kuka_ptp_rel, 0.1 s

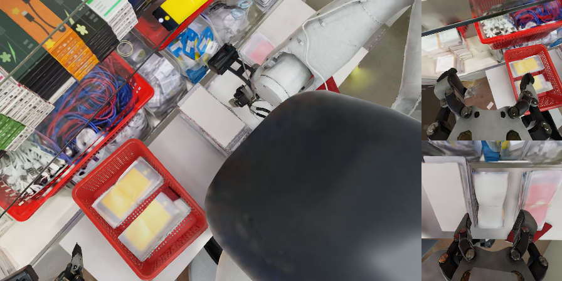R joints 33 -38 -65 -129 50 45 -5, 322 -249 97, 34 1 -94, 1 -100 0, 96. L joints 109 -79 -121 -134 51 -29 -60, 359 334 224, 79 -25 -56, -29 -96 1, 120. Camera 169 49 1100, 13 -14 -98, -74 -67 0

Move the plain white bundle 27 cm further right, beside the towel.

R: PTP_REL {A1 -2.39, A2 -0.66, A3 0.46, A4 1.34, A5 0.08, A6 -0.59, A7 -1.24}
R: GRIP(96.7)
